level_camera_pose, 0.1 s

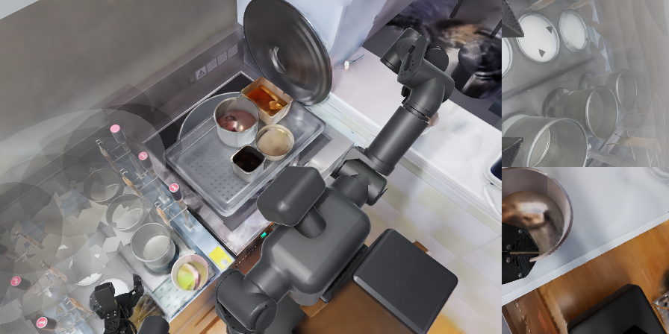R 596 1079 812, 21 95 -23, -94 12 -33, 3. L -430 1176 252, -34 57 75, 92 5 38, 108. Camera 1331, 0 87 49, 100 0 0
R649770453521595477406512467003 L393794313466557575592505538108

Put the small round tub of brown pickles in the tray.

R648770453521595477407512465000
